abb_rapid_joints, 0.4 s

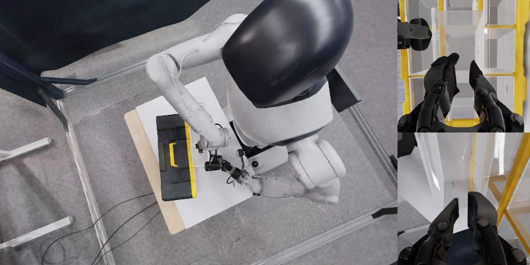R joints 7 -84 -28 -112 -7 39 68, 250 6 222, 16 -5 -99, 94 -31 17, 11. L joints 107 -62 -62 -81 165 47 31, 216 84 154, 53 -85 0, 0 0 -100, 13. Camera 323 128 1244, -8 -19 -98, -90 43 -1
T_ROB_R: MoveAbsJ [7.3,-83.7,-27.8,-111.9,-6.6,38.9,68.0], vmax, fine, tool0;
T_ROB_R: g_MoveTo 10.8;
T_ROB_L: MoveAbsJ [106.8,-61.6,-61.7,-80.7,165.1,46.6,30.5], vmax, fine, tool0;
T_ROB_L: g_MoveTo 12.6;

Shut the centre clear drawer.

T_ROB_R: MoveAbsJ [10.1,-73.8,-30.8,-124.9,-9.5,41.4,64.7], vmax, fine, tool0;
T_ROB_R: g_MoveTo 10.6;
T_ROB_L: g_MoveTo 11.9;
